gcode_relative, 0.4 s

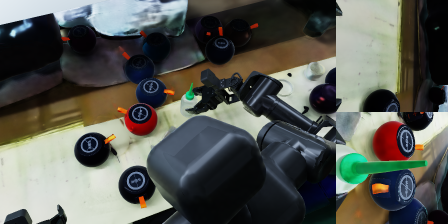R 399 -300 84, 57 54 -62, 68 -73 -1, 65. L 364 327 157, 79 -22 -58, -28 -96 -2, 107. Camera 5 133 1020, 38 -32 -87, -64 -77 0

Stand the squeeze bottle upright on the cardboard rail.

T1 G91 G1 X68.7 Y-69.2 Z7.8 A-0.3 B0.0 C-16.4 S58.1
